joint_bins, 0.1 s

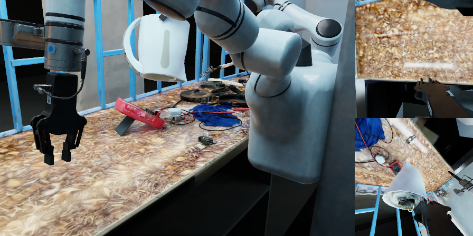R joints 105 67 -91 -75 -91 -97 47, 354 88 356, 41 62 -67, -61 73 31, 5. L joints -8 -21 83 80 79 105 -175, 210 529 143, 0 19 -98, 0 -98 -19, 27. Camera -244 780 372, 59 -74 -32, -78 -62 0

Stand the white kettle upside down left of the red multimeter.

131 134 126 129 125 131 121 0 128 128 128 128 128 128 128 106
